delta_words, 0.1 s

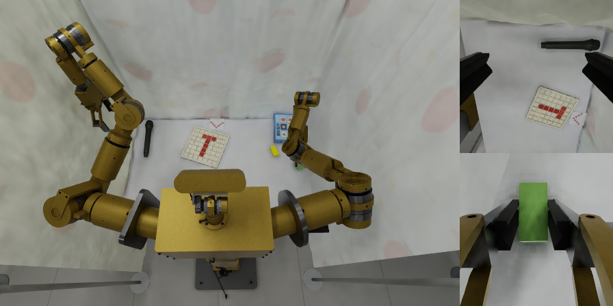R 367 1222 564, 14 84 -53, -97 0 -26, 28. L -524 855 597, -3 100 0, -4 0 100, 91. Camera 1248, -1 89 46, 100 1 0

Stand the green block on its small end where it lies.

R up 14 close 9 L right 0 tipaway 0
